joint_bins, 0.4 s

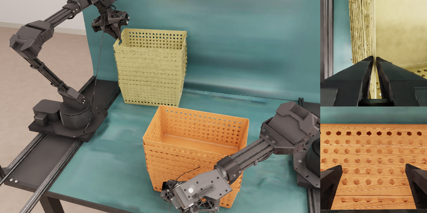R joints 45 49 -38 -26 106 -46, -272 -76 94, 61 0 -79, -1 100 -1, 70. L joints 76 -29 19 -10 79 -20, 261 370 302, 29 -23 -93, 7 -96 27, 2. Camera -789 -166 807, 75 26 -60, 30 -95 -4

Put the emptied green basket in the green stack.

128 128 128 128 128 128 251 128 128 128 127 129 130 0
